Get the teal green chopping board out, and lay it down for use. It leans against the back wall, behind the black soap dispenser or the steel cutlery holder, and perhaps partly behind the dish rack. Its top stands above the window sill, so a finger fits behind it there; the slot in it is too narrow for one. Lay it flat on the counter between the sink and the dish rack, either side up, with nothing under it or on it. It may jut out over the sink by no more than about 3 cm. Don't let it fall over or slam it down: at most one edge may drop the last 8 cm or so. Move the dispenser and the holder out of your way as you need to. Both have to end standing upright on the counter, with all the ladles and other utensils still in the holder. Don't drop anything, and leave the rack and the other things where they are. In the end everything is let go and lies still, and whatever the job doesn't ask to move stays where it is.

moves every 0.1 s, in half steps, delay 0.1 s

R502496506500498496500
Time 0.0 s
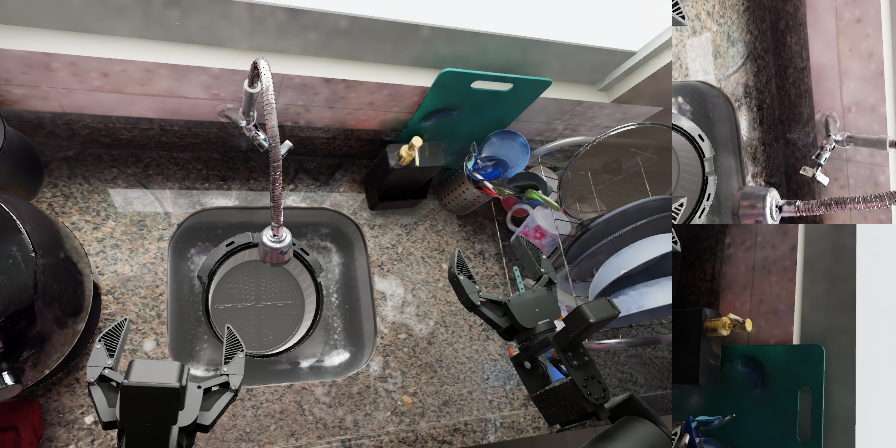C566 R598647304473526593596501528108e631675185 L492648268504558581600500495108e444651171

R503494510498494494500
R507482522497488486491
R512474533499486480491e571466582
R517464543498482476484e592446594
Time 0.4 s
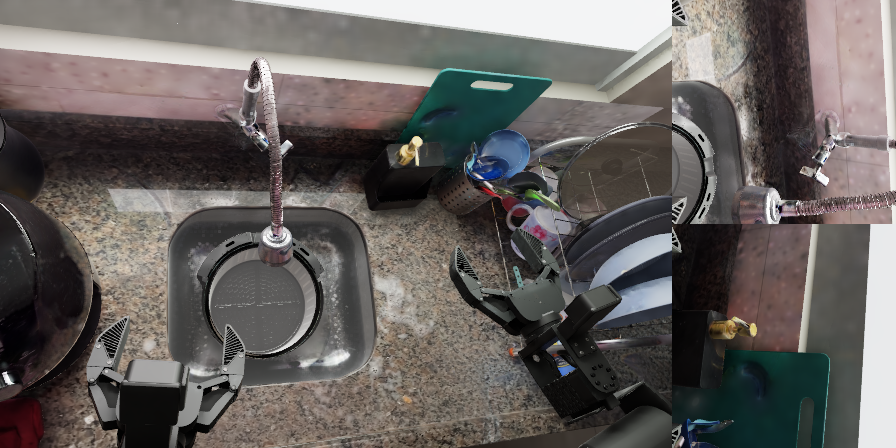C566 R598646306468531590594496534105e636672193 L492648268504558581600500495108e444651171

R525464548496480470488
R525456552498478470484
R519458551496476470488
R519464551496478470484
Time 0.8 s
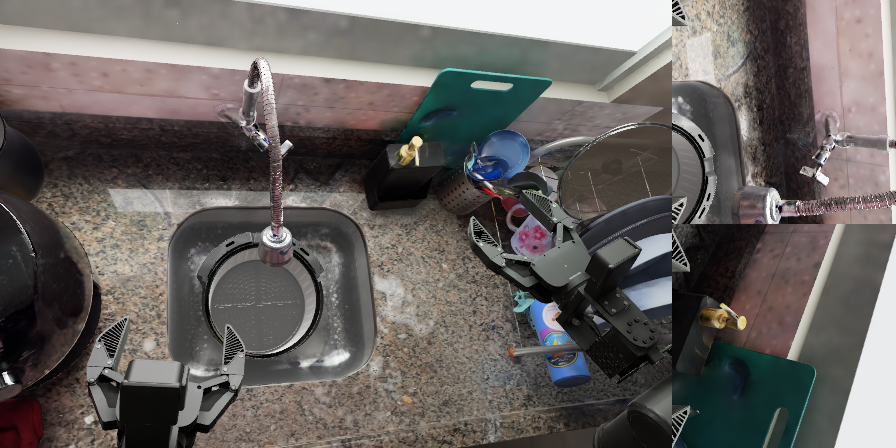C566 R601640315461541583584480550087e655657211 L492648268504558581600500495108e444651171

R519462549496478470488e593364544
R519468549496476468484e582354535
R527468552496478468489
R525474550494478468487
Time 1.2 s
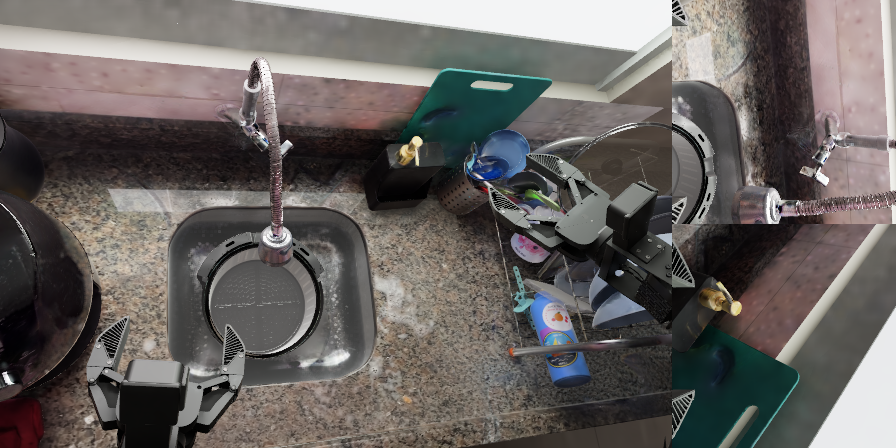C566 R603633325457552573568466565070e671632220 L492648268504558581600500495108e444651171

R525472552494478468491
R528476556496478470490
R526478556496478470494
R528484556494478470493
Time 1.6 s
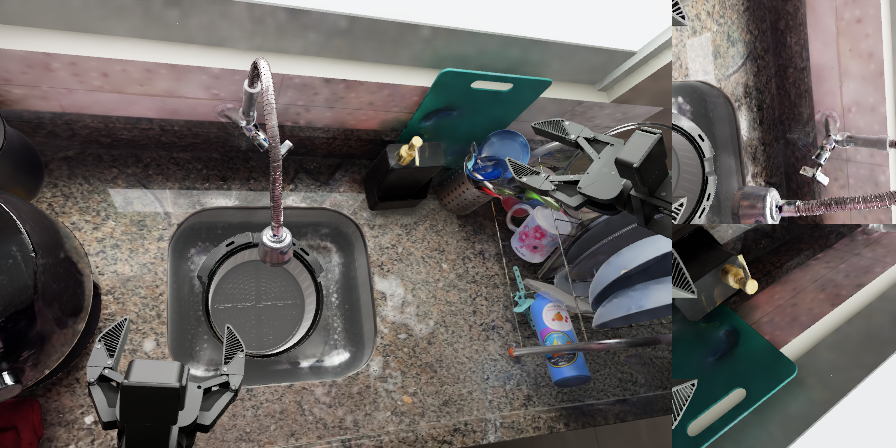C566 R608629335458565563547456577057e673614228 L492648268504558581600500495108e444651171

R522482559494478472495
R522484559494478472493
R522484559496478470495
R524484559496478470494
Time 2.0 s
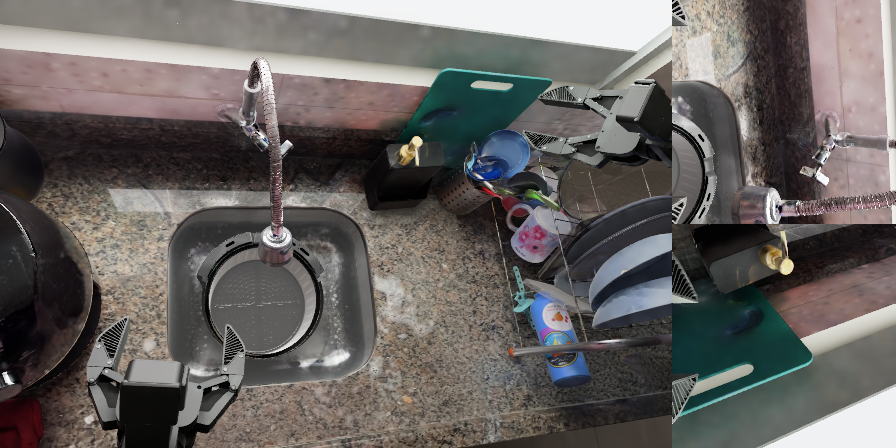C566 R613627346463576553522452585050e666606237 L492648268504558581600500495108e444651171

R522484559494478472500
R519484553494480476495
R517484545495484480500
R514488531497490486500
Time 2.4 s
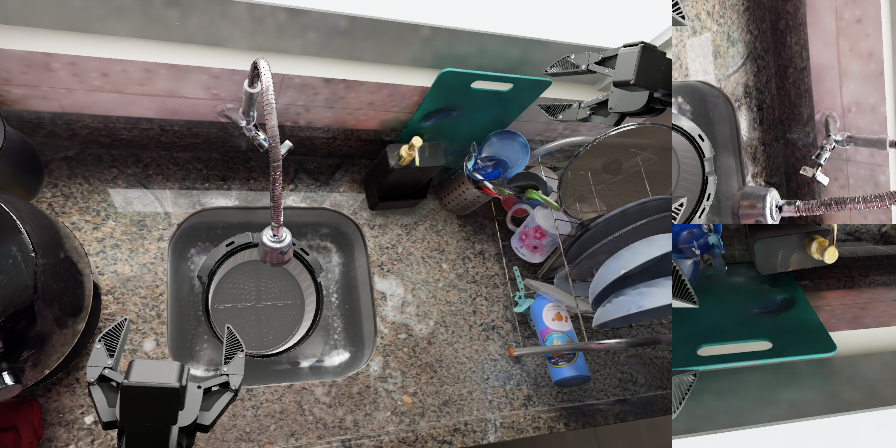C566 R618625357471585544499453588045e654599246 L492648268504558581600500495108e444651171

R507490522497494490500
R505496510498496494500
R498496502
hold
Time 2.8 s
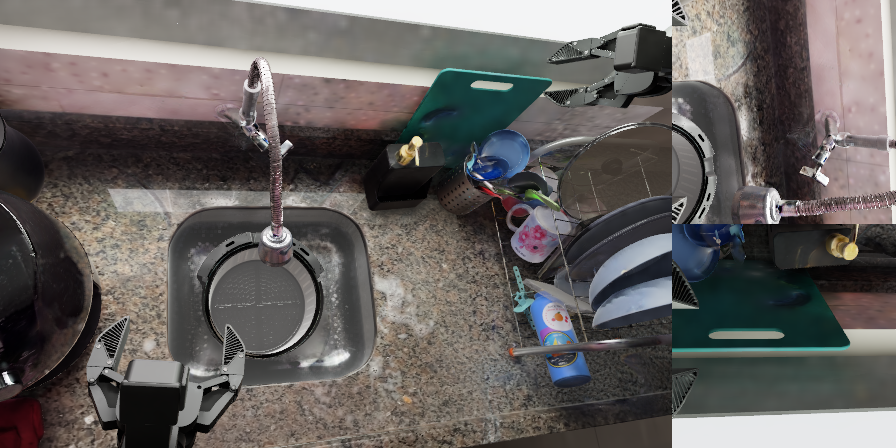C566 R619623361474587542492455589044e646594250 L492648268504558581600500495108e444651171

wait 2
R492508503
R482516507
R467530512500500502500
R461544517
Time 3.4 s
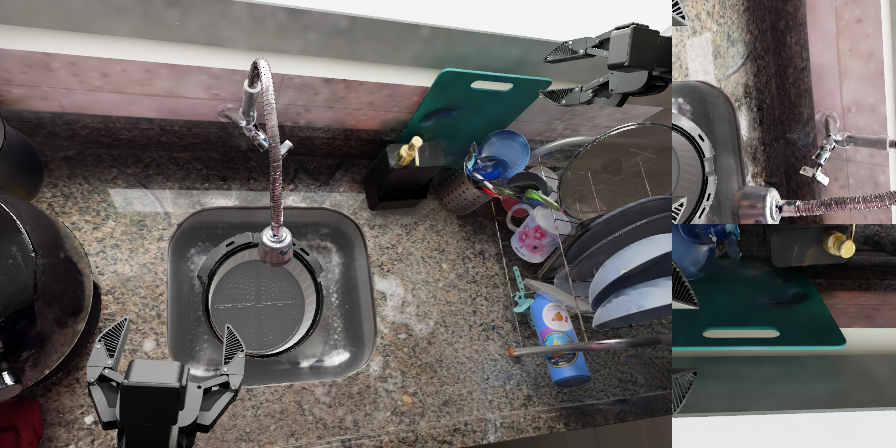C566 R617624362474587542492454589044e645595251 L492648268504558581600500495108e444651171

R457548515
R457548515496498502500
R469550514
R479552513
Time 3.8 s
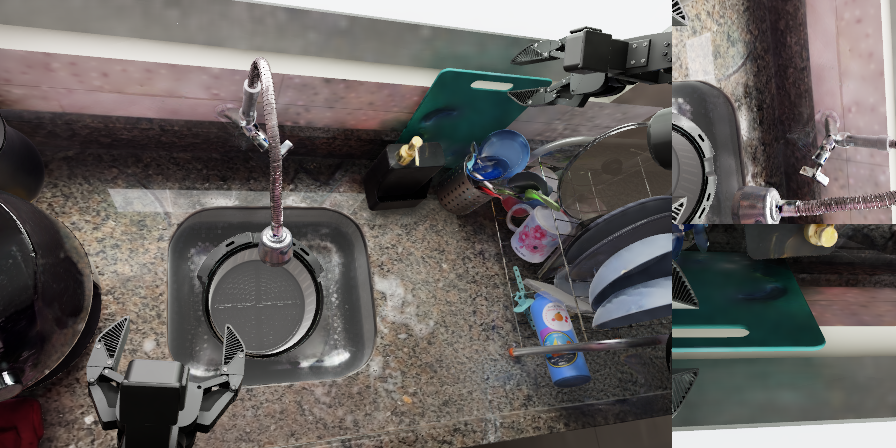C566 R609633365472587541492455589044e640598253 L492648268504558581600500495108e444651171

R488550503496500498495
R492548497494500498495
R495542488490500499491
R499540482486500499493
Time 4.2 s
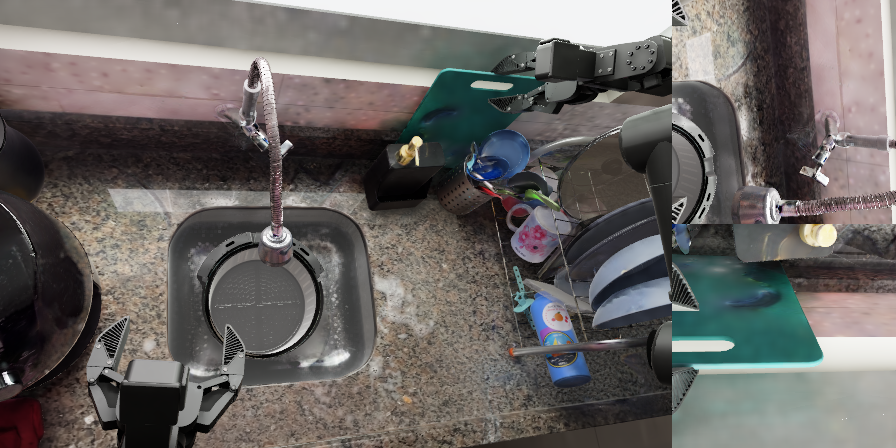C566 R607642366473588539492458590039e636600255 L492648268504558581600500495108e444651171

R497534482486500499488
R497532484486500499491
R497522488492500501484
R498508496496500500487
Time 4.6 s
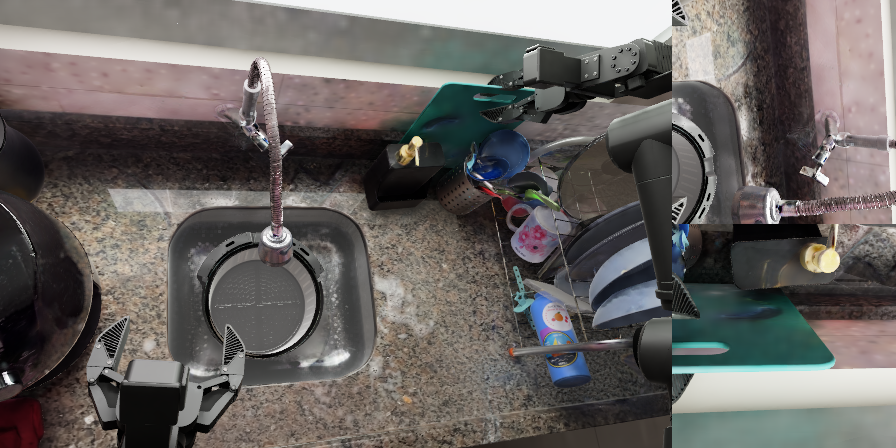C566 R606648362474592530491467594027e633601256 L492648268504558581600500495108e444651171

R500502498498500500483
R500500500500502500486
R500500502500500500481
R500500502502500500481
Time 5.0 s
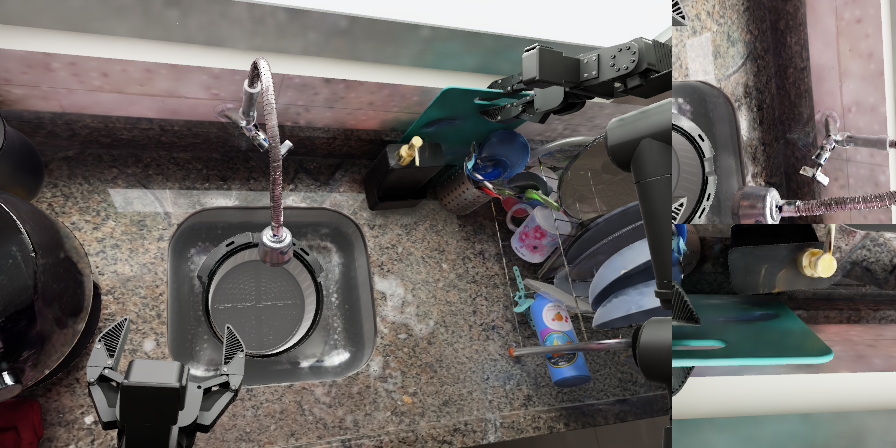C566 R606648362473592529492468594020e632601256 L492648268504558581600500495108e444651171

R500500502502502500481e502504500
hold
R500502504
R500500504
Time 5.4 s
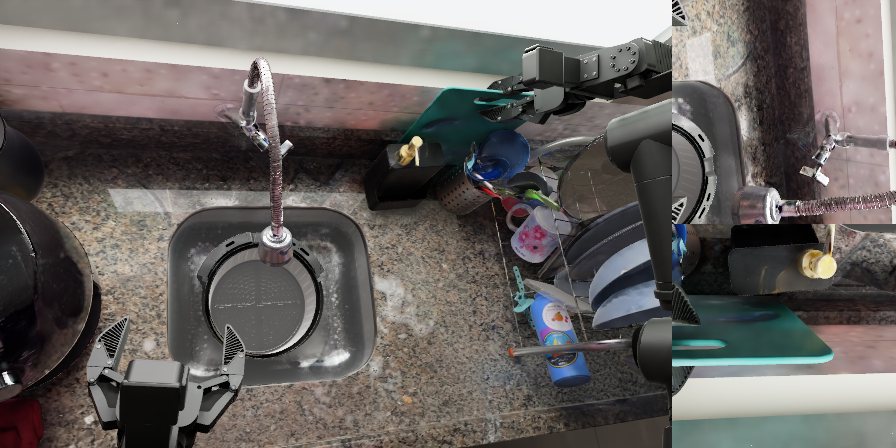C566 R606648361474592529492468594020e633601256 L492648268504558581600500495108e444651171

R500500504
R500500504
hold
hold
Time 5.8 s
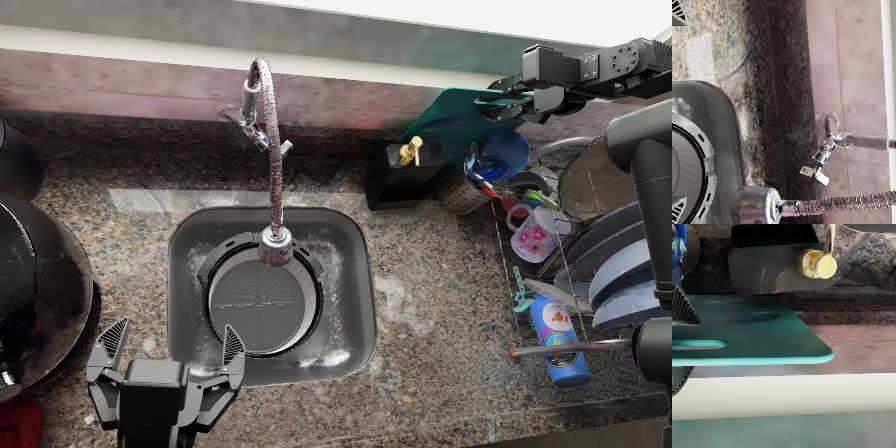C566 R606648361473592529492468594020e633601256 L492648268504558581600500495108e444651171

R500492502
R500482502
R500458498
R500432498
R500410498
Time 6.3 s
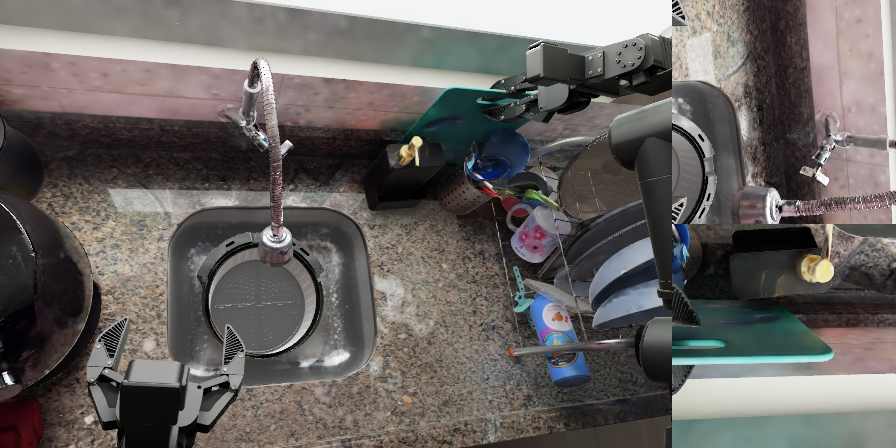C566 R606645360474593527492470595018e633599256 L492648268504558581600500495108e444651171

R500398496506500500490
R499392492506500500490
R497392488506498502490
R502396472
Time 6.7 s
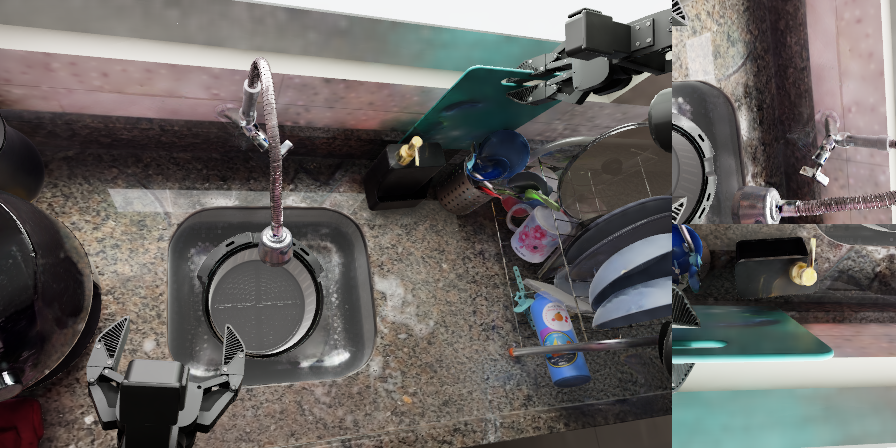C566 R607627358475593528491469595016e634592255 L492648268504558581600500495108e444651171

R503398458502500502486
R505398450506500502490
R503396448512500501493
R506396443518500501494
